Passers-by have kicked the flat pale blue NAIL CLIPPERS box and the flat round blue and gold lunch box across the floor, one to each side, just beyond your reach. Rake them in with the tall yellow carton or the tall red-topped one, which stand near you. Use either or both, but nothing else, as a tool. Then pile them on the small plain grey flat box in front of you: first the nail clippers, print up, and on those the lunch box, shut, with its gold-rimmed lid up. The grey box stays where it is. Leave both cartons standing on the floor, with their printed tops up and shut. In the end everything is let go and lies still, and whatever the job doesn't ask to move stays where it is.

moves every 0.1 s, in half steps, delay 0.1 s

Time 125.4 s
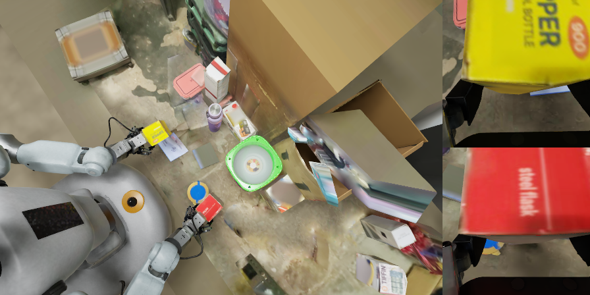C581 R487780226544578545572499431074e410707114 L423780308541578548550525417079e302712279

R497500502 L501504493
L501502493
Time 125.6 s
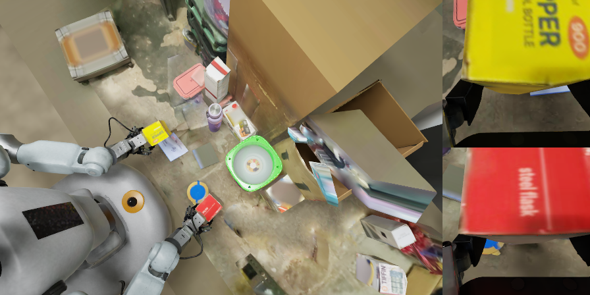C581 R487780226544578545572499431074e410707114 L424780308541578548550525417079e302712279

L500502496
hold
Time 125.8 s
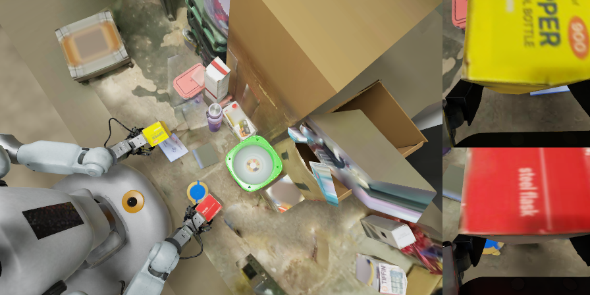C581 R487780226544578545572499431074e410707114 L424780307541578548550524417079e302712279

hold
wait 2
R511488487 L490480515
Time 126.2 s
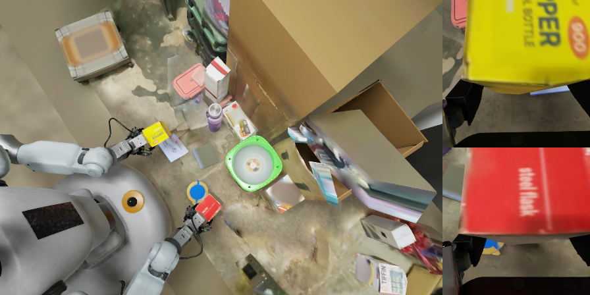C581 R487780226544578545572499431074e410707114 L424780307541578547550524417079e302712279

R523474476 L482460529
R551458460499504498490e546464463 L474436563503494498490
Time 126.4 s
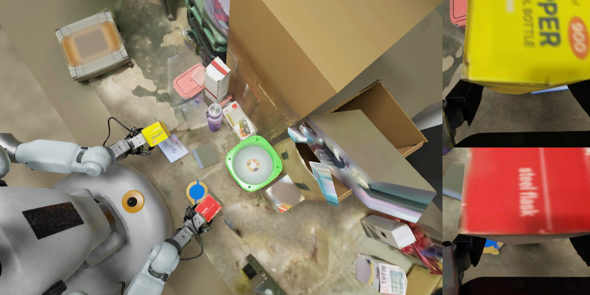C581 R487779225543578546572500431074e411706113 L422779307541579546550523416079e301710281

R568450450499506498490e557456459 L470424590504490495490
R591460446499512494490 L472446617501482493490e476442571
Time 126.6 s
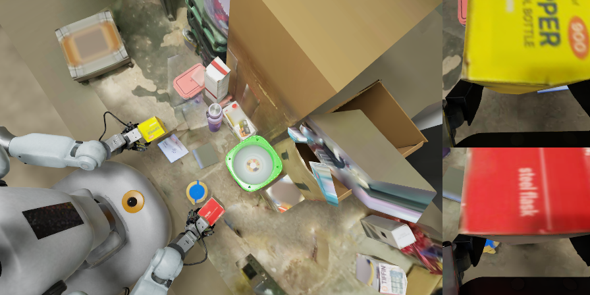C581 R491775221543578545571502430074e414703109 L419773313540579546552522417079e299706286

R600476446500520496490 L476472633496476489490e486446570
R605492446499526498490e538500502 L474488650497472490490
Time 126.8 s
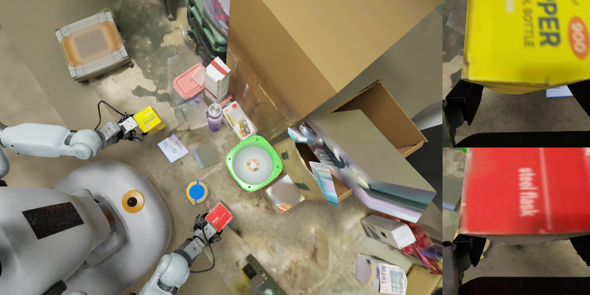C581 R499771217545578543568501427074e418701108 L417770323540579546558517420079e296701292

R614496445498528497490e547504506 L470496650495468491490
R615496447497526495490 L471500647494468490490e503470542
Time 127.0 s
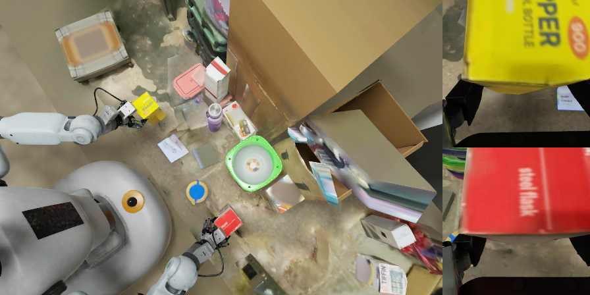C581 R509771212549578539561501421074e421701108 L414769336538579547566512426079e296697297

R612498446500526496490 L473498651496468489490e507466553
R612498446501528497490e547508515 L470498655497470490490
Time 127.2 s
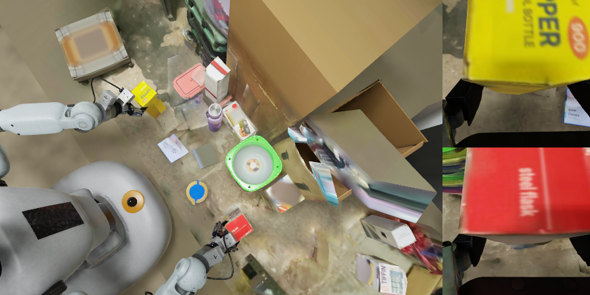C581 R519771207553578534554500416074e424703110 L412770349537580548574506433079e296695300

R613498443499530498490e560502512 L469500648492468491490
R592514455498520497490 L470504646493468492490e523490540
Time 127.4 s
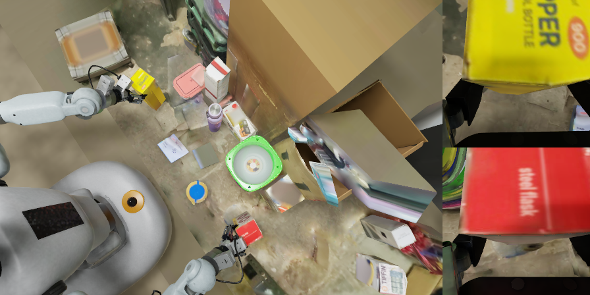C581 R529771202556578529545501411074e428704111 L410771363535580549581500441079e297693304

R561534470499514498490 L473510639495470491490e526486545
R529548482497508499490 L478532591500482496490
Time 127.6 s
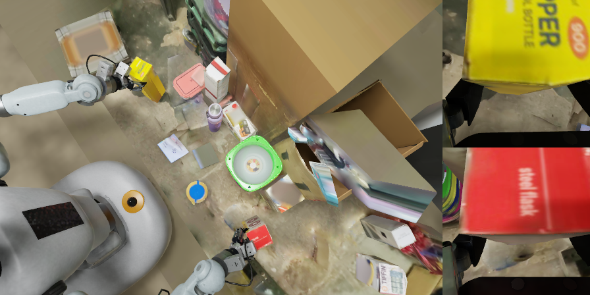C581 R537773199558577526540501408074e432705113 L408772376533581549587495450079e300693307

R515546489e538476490 L484552541503492501490
R506534494e546464479 L492550507
